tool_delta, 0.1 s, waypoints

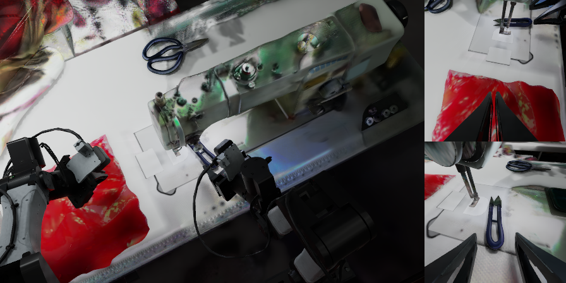R 9 1017 333, -59 49 64, 74 0 68, 58. L -254 975 287, 53 76 39, 63 -5 -77, 8. Camera 1053, 0 93 35, 100 0 0

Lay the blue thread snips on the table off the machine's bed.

R500500500500501501499 L511499530496506508492
